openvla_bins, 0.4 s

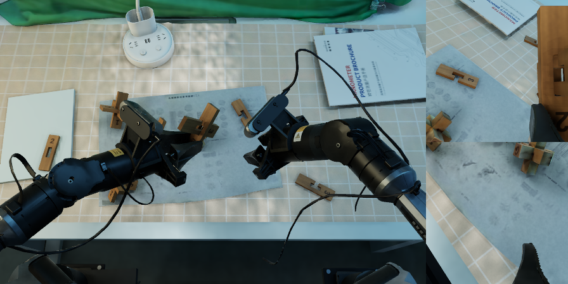R 86 13 728, -49 9 87, 61 -68 42, 44. L -40 1 663, 76 -27 59, 63 54 -56, 24. Camera 855, 0 -38 -92

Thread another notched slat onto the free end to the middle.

133 111 167 124 156 154 113 120 110 128 217 84 148 0
